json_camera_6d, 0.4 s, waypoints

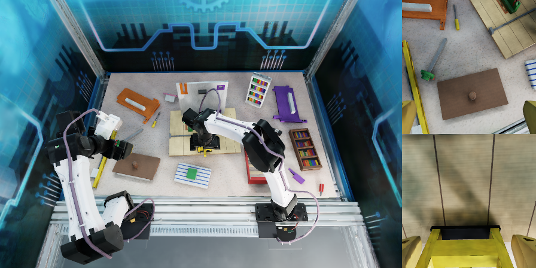R 18 65 997, 1 47 88, 100 -4 1, 74. L -296 26 780, 26 -7 96, 90 37 -22, 91. Camera 942, -2 -48 -88
{"right": {"position": [0.018, 0.065, 0.997], "rotation": [-0.040, -0.881, 0.471, 0.999, -0.041, 0.007], "gripper": 0.074}, "left": {"position": [-0.296, 0.026, 0.780], "rotation": [0.338, -0.928, -0.158, 0.904, 0.367, -0.220], "gripper": 0.091}}

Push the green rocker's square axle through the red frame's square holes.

{"right": {"position": [0.020, 0.053, 0.971], "rotation": [-0.040, -0.885, 0.465, 0.999, -0.041, 0.007], "gripper": 0.075}, "left": {"position": [-0.327, 0.007, 0.851], "rotation": [0.524, -0.845, 0.102, 0.849, 0.510, -0.141], "gripper": 0.053}}
